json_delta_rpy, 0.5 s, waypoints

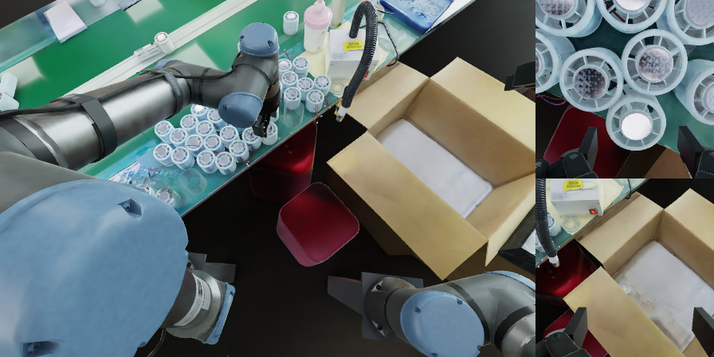R 372 -362 419, 49 0 -87, 3 -100 2, 87. L 476 77 77, 0 -1 -100, 96 -29 0, 69. Camera 76 1 743, 32 8 -94, 11 -99 -5

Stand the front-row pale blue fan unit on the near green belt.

{"left": {"position": {"x": -0.9, "y": 0.6, "z": -34.2}, "rotation": {"roll": 0.0, "pitch": 0.0, "yaw": 0.2}}}
